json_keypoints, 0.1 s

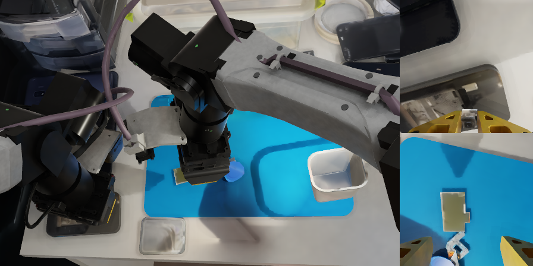R 269 109 49, -5 25 -97, 97 26 1, 54. L 189 252 32, -1 1 -100, -21 -98 -1, 11. Camera -1 -2 702, 41 15 -90, 6 -99 -13
{"right": {"points": [275.3, 79.4, 164.7, 233.0, 99.7, 48.2, 304.6, 118.9, 49.1]}, "left": {"points": [190.2, 250.6, 152.2, 185.4, 236.5, 32.1, 191.9, 266.9, 32.3]}}

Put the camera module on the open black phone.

{"right": {"points": [272.7, 79.9, 160.9, 229.5, 98.8, 44.7, 300.1, 118.4, 44.7]}, "left": {"points": [190.2, 250.8, 152.3, 185.7, 238.6, 32.3, 191.5, 265.3, 32.4]}}
